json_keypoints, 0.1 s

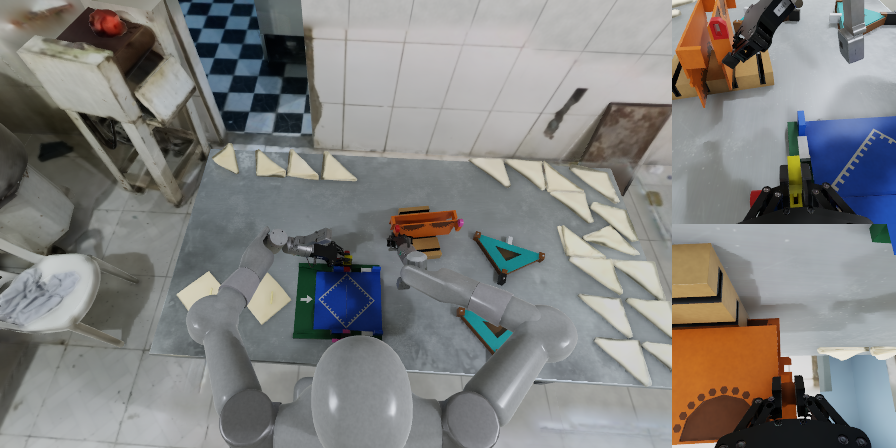R 585 -175 109, 75 6 -66, -9 100 -1, 12. L 516 5 83, -3 -91 -42, -100 3 0, 12. Camera 14 45 1227, 49 -1 -87, -1 -100 0
{"right": {"points": [495.5, -182.5, 188.5, 586.6, -191.2, 109.3, 583.8, -159.3, 109.0]}, "left": {"points": [519.8, 114.0, 133.6, 500.4, 5.6, 83.4, 532.0, 4.5, 83.4]}}

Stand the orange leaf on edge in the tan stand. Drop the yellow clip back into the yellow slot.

{"right": {"points": [493.8, -182.3, 181.2, 584.1, -184.8, 101.6, 582.3, -164.9, 101.4]}, "left": {"points": [519.9, 114.2, 133.4, 506.3, 5.5, 83.3, 526.3, 4.9, 83.3]}}
